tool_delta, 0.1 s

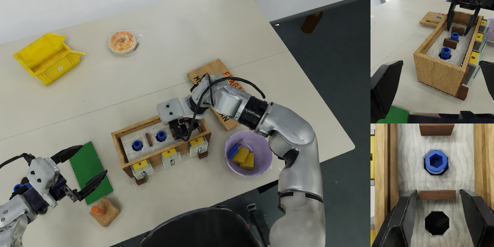R -30 587 254, -52 83 -21, -39 -1 92, 45. L -209 515 148, 65 27 71, 74 0 -68, 81. Camera 688, 0 91 42, 100 0 0

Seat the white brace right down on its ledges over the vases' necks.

R502499498501501499501 L500500500500500500501
